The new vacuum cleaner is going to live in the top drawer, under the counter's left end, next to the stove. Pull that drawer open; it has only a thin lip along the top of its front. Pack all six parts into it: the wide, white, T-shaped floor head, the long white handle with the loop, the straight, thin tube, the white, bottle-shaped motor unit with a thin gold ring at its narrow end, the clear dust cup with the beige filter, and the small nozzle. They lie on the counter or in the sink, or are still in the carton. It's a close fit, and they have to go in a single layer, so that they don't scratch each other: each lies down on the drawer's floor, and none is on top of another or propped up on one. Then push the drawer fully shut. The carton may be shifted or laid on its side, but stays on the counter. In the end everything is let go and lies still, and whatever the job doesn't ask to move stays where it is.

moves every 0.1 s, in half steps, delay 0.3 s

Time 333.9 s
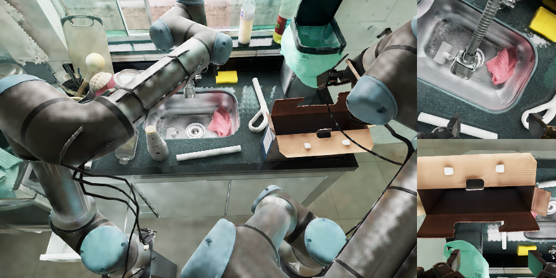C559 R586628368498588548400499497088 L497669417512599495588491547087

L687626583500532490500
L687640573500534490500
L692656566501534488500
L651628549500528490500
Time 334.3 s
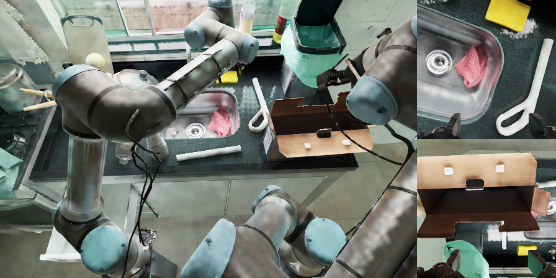C559 R586628368498588548400499497088 L521682430516598493593487534087

L639628538500526490500
L621618528500524492500
L606608521499520494500
L583588514499516494500
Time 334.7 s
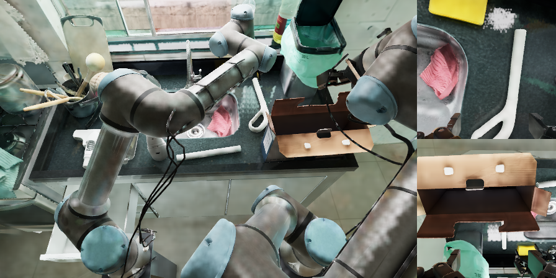C559 R586628368498588548400499497088 L543698439519598491596483522087

L556560508499510496500
L532538503498506498500
L518522502
L508514500
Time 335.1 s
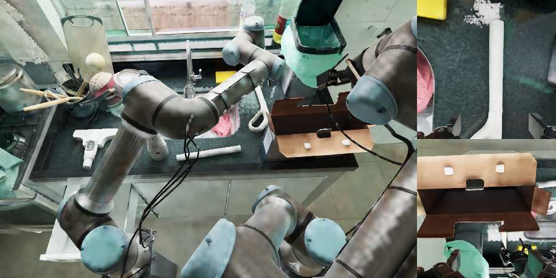C559 R586628368498588548400499497088 L555710441521597489597480513087

L504510499
L502508498
L500506498
hold
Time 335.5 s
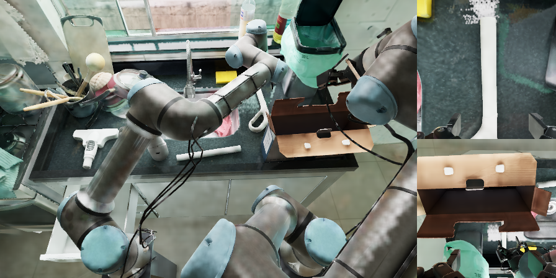C559 R586628368498588548400499497088 L558713442522597489597479512087

hold
hold
hold
L499512504500500500468
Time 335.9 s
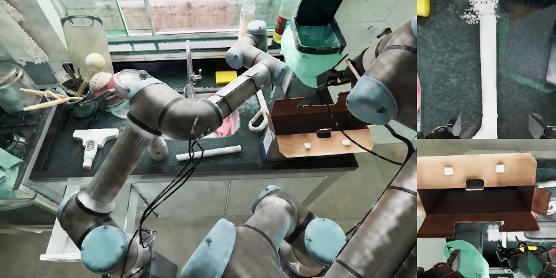C559 R586628368498588548400499497088 L558714442522597488597480512087

L498522508500498500468
L500532510500498500468
L498530510
L498536510500498500472
L500538508500498500487
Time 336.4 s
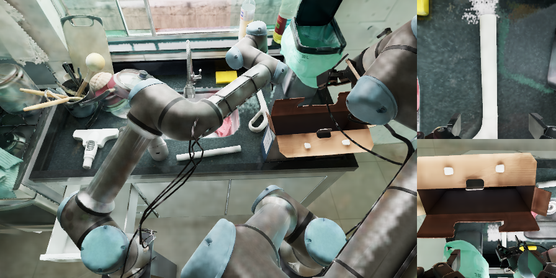C559 R586628368498588548400499497088 L559715442522597488597480512081

L503542507500498500490
L503540505500498500490
L503542503
L506542499
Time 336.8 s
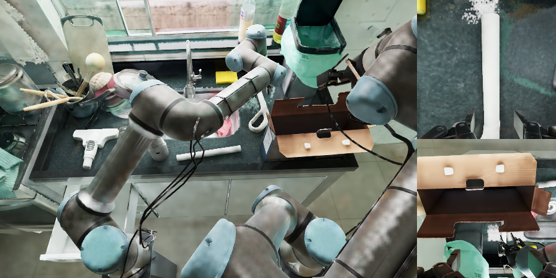C559 R586628368498588548400499497088 L559719443522597488597480512052

L504532499
L504526499
L505522497
L504520499
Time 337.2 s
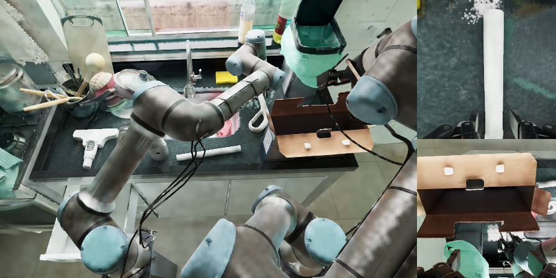C559 R586628368498588548400499497088 L559724443522597488597480513045

L504518499
L504514499
L502508498
L502504498
